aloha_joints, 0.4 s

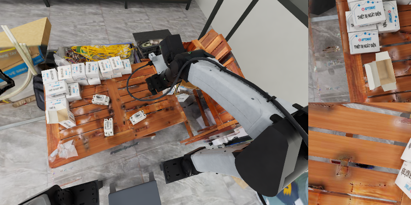R joints 10 86 66 -47 -2 -9, 339 -167 125, 37 10 -92, 31 -95 3, 87. L joints 14 77 99 -84 7 12, 276 277 306, 48 -1 -88, 0 -100 1, 98. Camera 47 -5 583, 40 -24 -88, -24 -96 15
[0.241, 1.344, 1.722, -1.459, 0.118, 0.208, 1.00, 0.166, 1.495, 1.143, -0.822, -0.035, -0.152, 0.89]

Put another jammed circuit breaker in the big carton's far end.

[0.241, 1.344, 1.722, -1.459, 0.118, 0.208, 1.00, 0.401, 1.404, 1.072, -0.913, 0.153, 0.039, 0.90]
